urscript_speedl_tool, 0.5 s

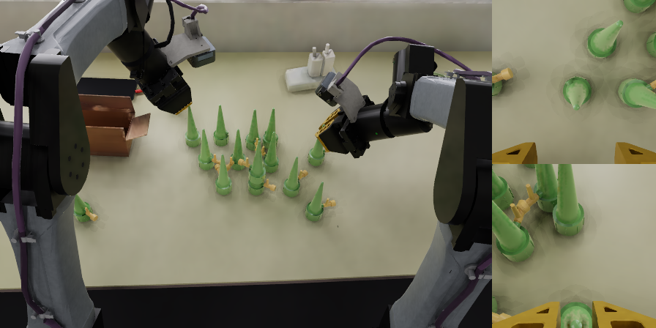R 150 616 510, -65 67 36, 49 1 87, 11. L -108 566 545, 34 92 19, 51 -1 -86, 34. Camera 705, 2 81 58, 100 -2 0

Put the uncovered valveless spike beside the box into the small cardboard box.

speedl(in_tool([0.000, 0.000, 0.000, 0.01, -0.01, 0.01]), a=5) # right
rq_move(140) # right
speedl(in_tool([0.000, 0.000, 0.000, 0.00, 0.00, 0.00]), a=5) # left
rq_move(163) # left
